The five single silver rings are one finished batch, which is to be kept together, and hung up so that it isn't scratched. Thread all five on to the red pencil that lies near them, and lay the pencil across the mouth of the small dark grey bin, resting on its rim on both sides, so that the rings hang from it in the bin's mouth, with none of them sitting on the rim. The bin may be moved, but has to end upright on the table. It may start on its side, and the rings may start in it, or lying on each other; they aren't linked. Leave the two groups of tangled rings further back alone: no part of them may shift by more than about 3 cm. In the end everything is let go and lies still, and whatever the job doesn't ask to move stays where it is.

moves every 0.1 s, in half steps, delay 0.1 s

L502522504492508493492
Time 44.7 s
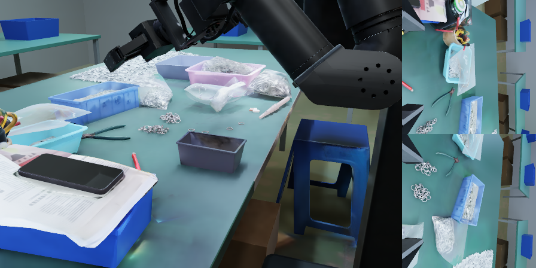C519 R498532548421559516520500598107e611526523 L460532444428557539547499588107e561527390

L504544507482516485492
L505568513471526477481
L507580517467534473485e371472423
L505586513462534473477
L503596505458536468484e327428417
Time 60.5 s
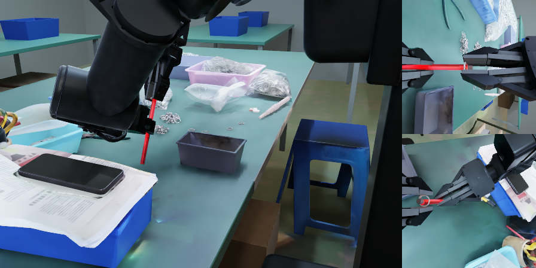C519 R474554466483586452430524568020e528491553 L471570458529550581594500466010e498490366

hold
R498510496
R498518492
R498524488
R498526488
R500518491500500500519
R500512496500500500519
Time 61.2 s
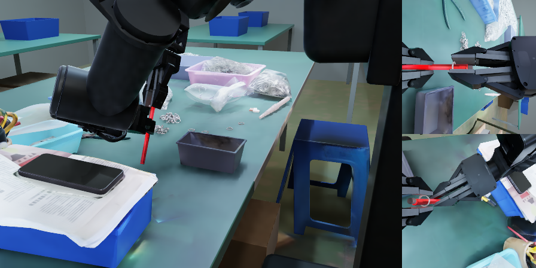C519 R473559463483586453430524568022e529492552 L471570459529550581594500466010e498490366

R524518519500500500519
R547526540500500500509
R565546576512502493506
R568554595522502490500
R565560606529504486500
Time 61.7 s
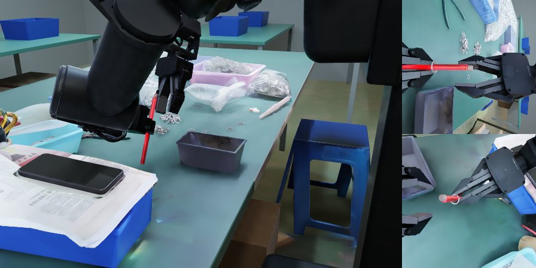C519 R484567476485590459432520570042e535495559 L471570459529550581594500466010e498490366

R560560609532504487500
R556560611533504486500e529512520
R557560612533504486500e527512517
R554556603531506485500
R553554601531506485500
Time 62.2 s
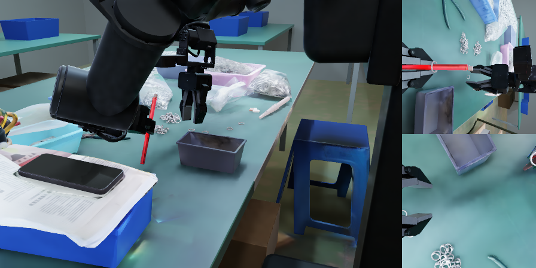C519 R496580501494599485436508577043e541496564 L471570459529550581594500466010e498490366

R539542575524504489500
R529530553515502494500
R513512525507500496500
R507504512e496490505
Re493490504
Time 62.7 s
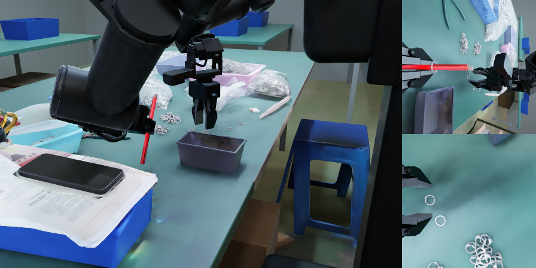C519 R504588515501600500438501579043e544497566 L471570459529550581594500466010e498490366

hold
hold
hold
R502516499500500500487
R504532498500500500487
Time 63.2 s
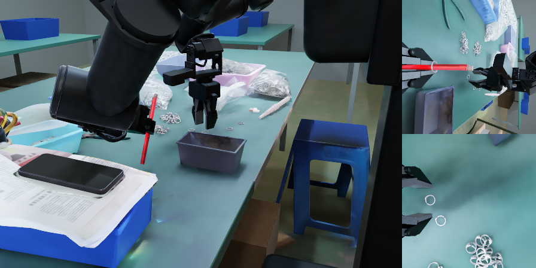C519 R503589515500600500438500579040e543496566 L471570459529550581594500466010e498490366

R508528498500500500490
R506518499
R502510499
R502508499e491490500
R502504499500500500480e489488501
